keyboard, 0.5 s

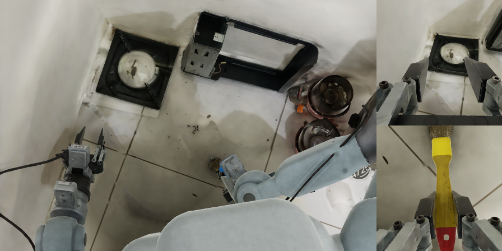R 128 1367 85, -6 99 9, 85 0 53, 18. L -233 1166 210, 9 50 86, 99 0 -10, 42. Camera 1459, 0 98 19, 100 0 0

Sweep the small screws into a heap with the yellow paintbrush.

R> a38 w53 e5 x18
